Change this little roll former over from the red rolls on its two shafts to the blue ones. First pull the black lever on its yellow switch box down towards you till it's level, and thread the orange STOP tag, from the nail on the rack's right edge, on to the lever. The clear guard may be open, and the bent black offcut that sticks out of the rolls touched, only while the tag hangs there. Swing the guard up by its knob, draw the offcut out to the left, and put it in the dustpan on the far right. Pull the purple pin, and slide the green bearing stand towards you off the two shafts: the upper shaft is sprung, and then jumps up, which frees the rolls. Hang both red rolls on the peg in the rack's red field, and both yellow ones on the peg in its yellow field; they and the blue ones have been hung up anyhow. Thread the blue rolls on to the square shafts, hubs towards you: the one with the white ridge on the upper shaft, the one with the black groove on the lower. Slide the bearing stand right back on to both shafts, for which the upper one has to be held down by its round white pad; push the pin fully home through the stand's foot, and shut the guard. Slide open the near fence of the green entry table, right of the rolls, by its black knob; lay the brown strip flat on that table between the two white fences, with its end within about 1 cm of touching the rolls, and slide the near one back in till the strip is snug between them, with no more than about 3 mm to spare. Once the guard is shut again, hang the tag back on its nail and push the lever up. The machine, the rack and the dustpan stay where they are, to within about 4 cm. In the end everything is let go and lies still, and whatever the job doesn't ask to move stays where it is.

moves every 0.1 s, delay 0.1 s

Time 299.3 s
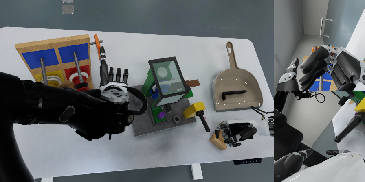C564 R600651283404499471483583553030e658572258 L496627332459502591510599502091e464550268

R504498506e500497502
R502500501
hold
hold
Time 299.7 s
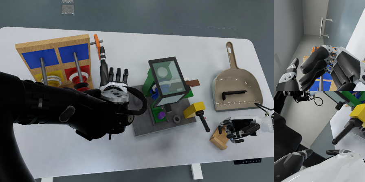C564 R602650285404501473486583554030e658570258 L496627332459502591510599502091e464550268

hold
R499502500500499500540
R497504500500499500540
R495506499500500500540
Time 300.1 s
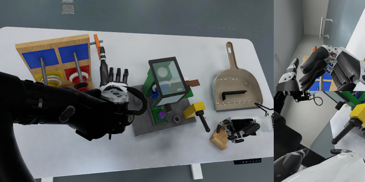C564 R602651285404501473485583554056e658571259 L496627332459502591510599502091e464550268

R495506498500500500529
R495506498500500501515
R495506498500500501506
R489504497
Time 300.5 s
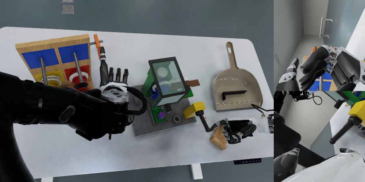C564 R600653285404500473485583554089e657572259 L496627332459502591510599502091e464550268

R483501496
R479499494
R480499495
R487495497
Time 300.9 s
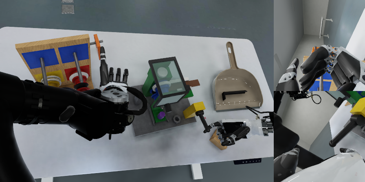C564 R594654283404501473486583554089e657572259 L496627332459502591510599502091e464550268

R495491500
R499490503
R500490503
R499487502
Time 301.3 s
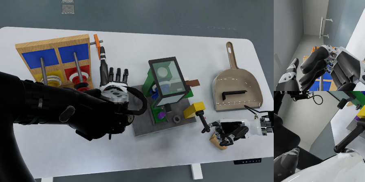C564 R592651283404501473485583554090e657570259 L496627332459502591510599502091e464550268

R499483503
R498480506
R497479508
R496480511
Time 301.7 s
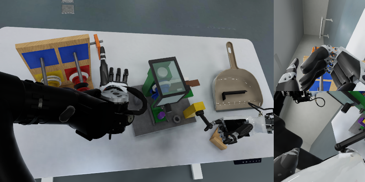C564 R592645284404501473486583554090e659566259 L496627332459502591510599502091e464550268

R495481513
R494483515
R494484517
R493486519
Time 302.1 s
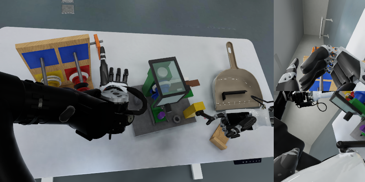C564 R591639288404501473486583553090e659563259 L496627332459502591510599502091e464550268

R492488521
R493492517
R494495511
R496497506
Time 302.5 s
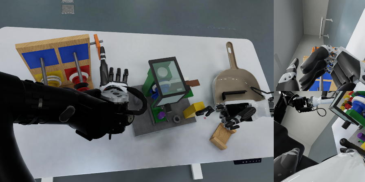C564 R589636294404501473486583554090e657563262 L496627332459502591510599502091e464550268

R496497504
R505495497
R511493493
R515494491
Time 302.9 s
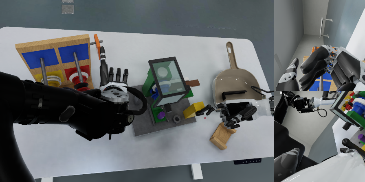C564 R590635294404500472485583554090e657562261 L496627332459502591510599502091e464550268

R508497494
R511490496
R517481496
R513487499
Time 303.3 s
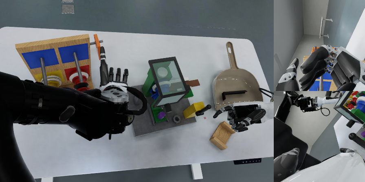C564 R595631291404500472484583554090e660560258 L496627332459502591510599502091e464550268

R504496500
hold
hold
hold
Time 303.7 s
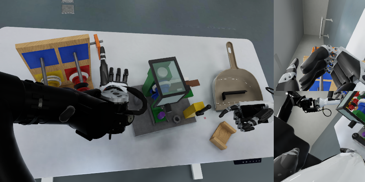C564 R597629291404500473485583554090e662558256 L496627332459502591510599502091e464550268

hold
hold
hold
hold
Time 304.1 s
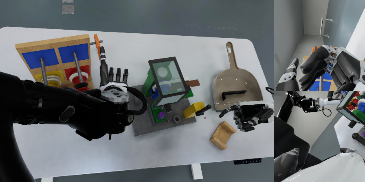C564 R597629291404500473485583554090e662558256 L496627332459502591510599502091e464550268

hold
hold
hold
hold
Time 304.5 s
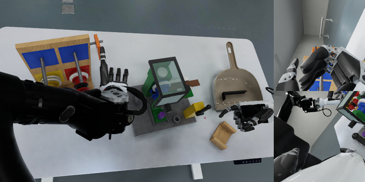C564 R597629291404500473485583554090e662557256 L496627332459502591510599502091e464550268

hold
hold
hold
hold
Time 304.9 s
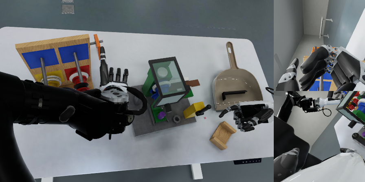C564 R597629291404500473485583554090e662557256 L496627332459502591510599502091e464550268

done
